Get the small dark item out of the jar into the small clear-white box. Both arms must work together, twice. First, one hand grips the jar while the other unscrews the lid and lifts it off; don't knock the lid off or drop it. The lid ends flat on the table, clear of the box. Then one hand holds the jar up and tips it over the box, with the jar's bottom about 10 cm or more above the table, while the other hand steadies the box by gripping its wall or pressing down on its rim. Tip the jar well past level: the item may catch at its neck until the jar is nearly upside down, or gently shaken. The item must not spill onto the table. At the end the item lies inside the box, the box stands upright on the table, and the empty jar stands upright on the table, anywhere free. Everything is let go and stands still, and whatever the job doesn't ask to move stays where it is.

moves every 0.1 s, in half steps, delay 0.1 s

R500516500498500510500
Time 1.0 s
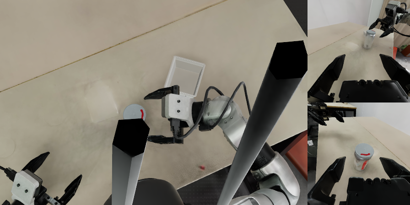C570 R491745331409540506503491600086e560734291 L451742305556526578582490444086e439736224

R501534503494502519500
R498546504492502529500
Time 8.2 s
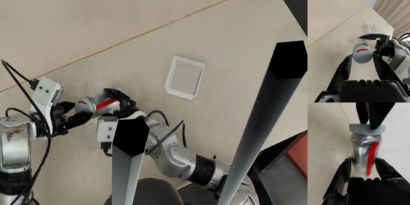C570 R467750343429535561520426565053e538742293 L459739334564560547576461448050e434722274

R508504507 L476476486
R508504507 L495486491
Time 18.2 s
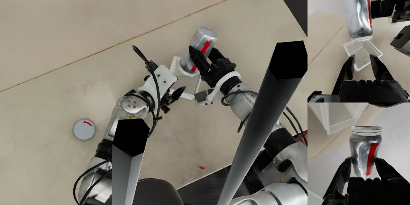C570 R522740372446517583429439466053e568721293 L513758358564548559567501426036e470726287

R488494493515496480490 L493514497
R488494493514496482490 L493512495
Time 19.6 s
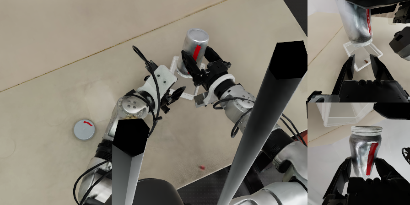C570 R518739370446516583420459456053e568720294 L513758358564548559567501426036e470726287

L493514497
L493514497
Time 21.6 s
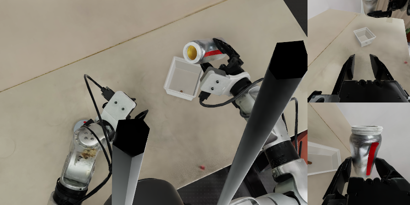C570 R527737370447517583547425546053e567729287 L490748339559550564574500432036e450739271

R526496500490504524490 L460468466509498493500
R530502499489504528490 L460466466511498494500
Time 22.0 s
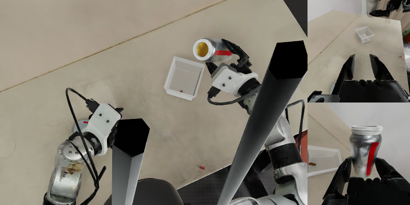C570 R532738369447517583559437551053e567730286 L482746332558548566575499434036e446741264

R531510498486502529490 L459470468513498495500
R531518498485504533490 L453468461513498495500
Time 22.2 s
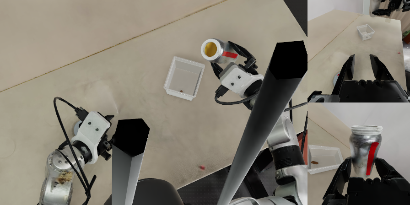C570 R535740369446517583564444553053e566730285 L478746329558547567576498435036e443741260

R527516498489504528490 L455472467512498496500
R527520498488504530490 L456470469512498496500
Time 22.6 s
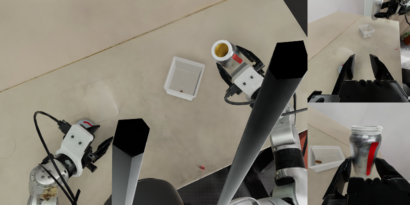C570 R539744369446516583572457555053e566732284 L471745323558544569577498437036e441742253

R522522500489504528490 L452472470514498497500
R520526499487504531490 L447474465514498497500
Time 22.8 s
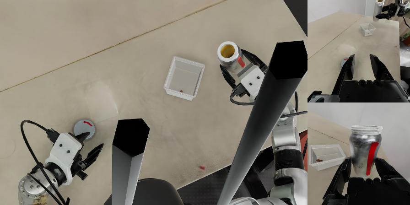C570 R542747369446516583576468556053e564733284 L466745319557543570578497438036e439741246

R517524501489504528490 L452478470512498498500
R515528500486504529490 L458476476512498498500
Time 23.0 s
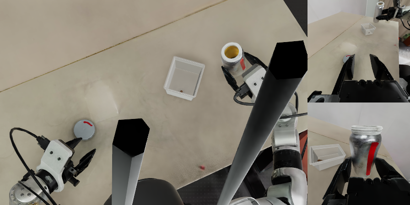C570 R543750369446516583580477556053e563734285 L461745315557542571579497439036e438741242

R515536500485504533490 L459478479511498500500
R513544499485504533490 L468482483508498501500
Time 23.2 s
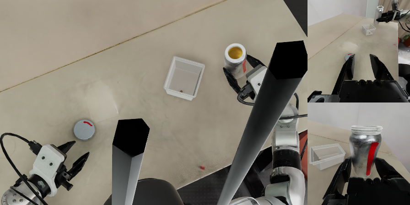C570 R544753369446515583582486556053e562735286 L458744313556540572580497440036e438740239

R512546498489504526490 L483482493508500501500
R507534499495502513490 L496484498508502501500
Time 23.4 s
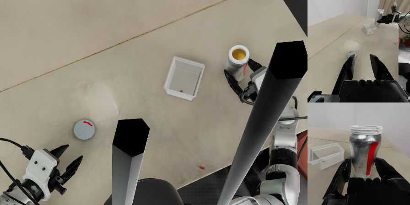C570 R546757369446514583583497555053e559736288 L455744312556540573580497440036e438740237

R505524498500502506490 L498488499506502500500
R503510499501500503534 L498488499506502500500
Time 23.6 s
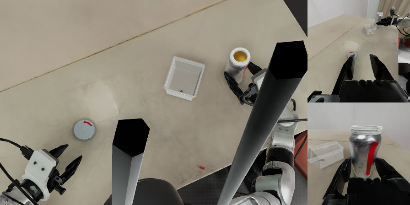C570 R546760369446513583584500554053e558736290 L455743312556539573580498440036e438740237

R499510497499500502534 L496488498
R497508497498498499528 L498490499
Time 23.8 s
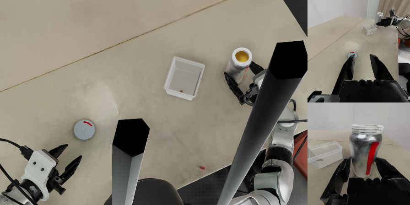C570 R547761369447513584584501554068e557736291 L455743312556538573580498440036e438740237

R494500498501498498508 L498494499
R496498498
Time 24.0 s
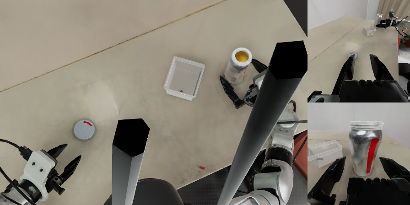C570 R547761369447513584584502554085e557736291 L455742312556538574580499440036e438740237

R494498500
R494498500
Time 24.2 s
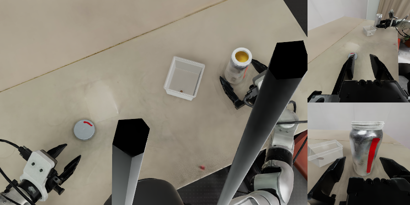C570 R546761368446513583584501554085e557736290 L455742312556537574580499439036e438740237

R507496488
R517492475
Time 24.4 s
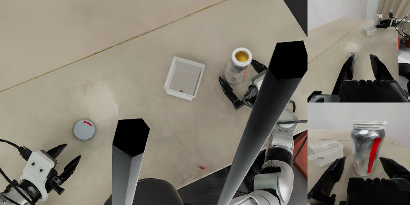C570 R546761368446514583584501555085e557736290 L455742312556537574580499439036e438740236

R526486463
R526476463
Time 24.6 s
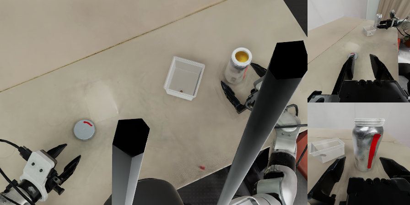C570 R548762365445515582583501555085e559737287 L455742312556537574580499439036e438740236

R524472469
R517474479505502504500
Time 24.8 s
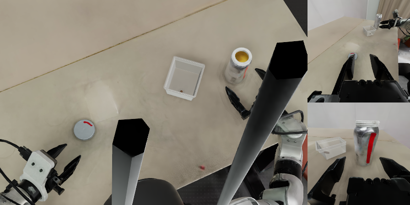C570 R550761361445515582583501555085e561737282 L455742312556537574580499439036e438740236

R516474487
R515476491
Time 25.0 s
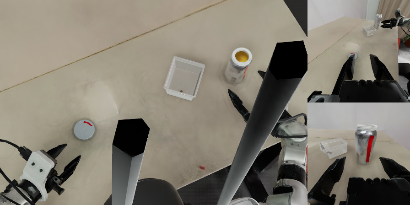C570 R551759359445514582583501555085e563736280 L455742312556537574580499439036e438740236

R513478490
R512478492
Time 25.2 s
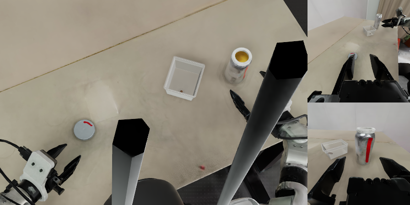C570 R552757358445514583583501555085e564736278 L455742312556537574580499439036e438740236

R512478492
R514480493
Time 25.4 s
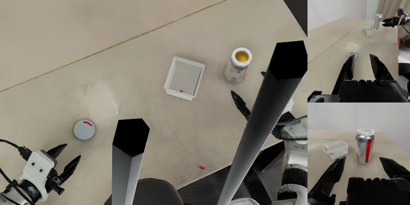C570 R552756357445513583583501555085e565735277 L455742312556537574580499439036e438740236

R514480493
R512486496
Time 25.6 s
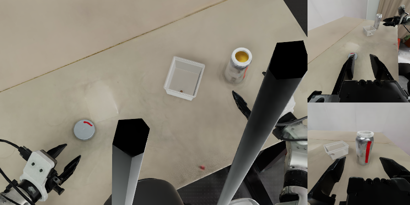C570 R553755357445513582583501555085e566735276 L455742312556537574580499439036e438740236

R509490499
R508494501
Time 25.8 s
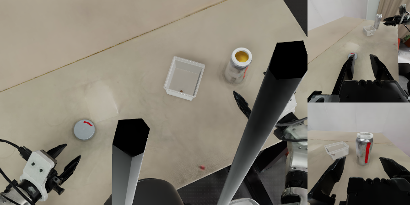C570 R553754356445513582583501555085e566735275 L455742312556537574580499439036e438740236

R508494501
R509496499
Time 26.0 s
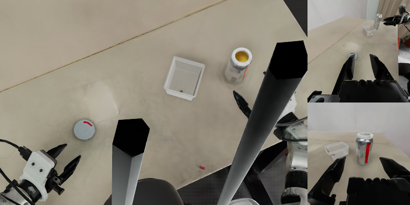C570 R553754356445513583583501555085e566735275 L455742312556537574580499439036e438740236

R509496499
R508496501
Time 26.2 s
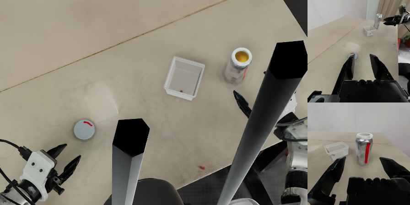C570 R553754356445513583584501555085e566735275 L455742312556537574580499439036e438740236

R504498500
hold
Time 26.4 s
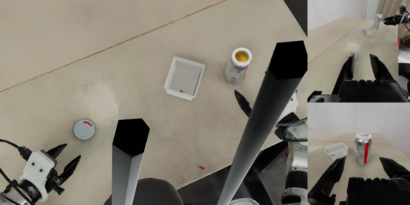C570 R554753356446513583584501554085e566735275 L455742312556537574580499439036e438740236

hold
hold
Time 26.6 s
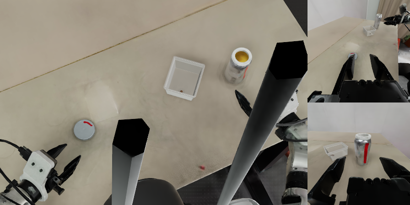C570 R554753356446513583584501554085e566734275 L455742312556537574580499439036e438740236

hold
hold
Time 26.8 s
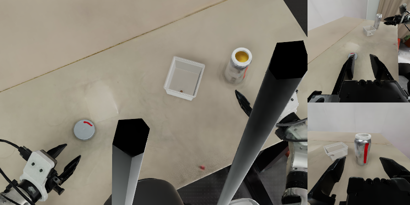C570 R554753356446513583584501554085e566734275 L455742312556537574580499439036e438740236

hold
hold
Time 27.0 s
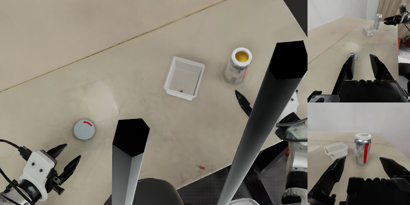C570 R554753356446513583584501554085e566734275 L455742312556537574580499439036e438740236

hold
hold
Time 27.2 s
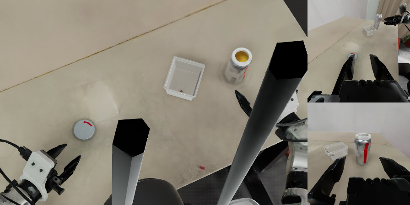C570 R554753356446513583584501554085e566734275 L455742312556537574580499439036e438740236

hold
hold
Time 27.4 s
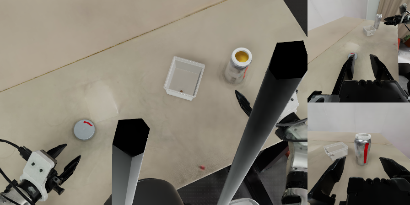C570 R554753356446513583584501554085e566734275 L455742312556537574580499439036e438740236

hold
hold
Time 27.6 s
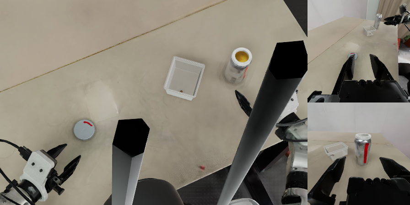C570 R554753356446513583584501554085e566734275 L455742312556537574580499439036e438740236

done
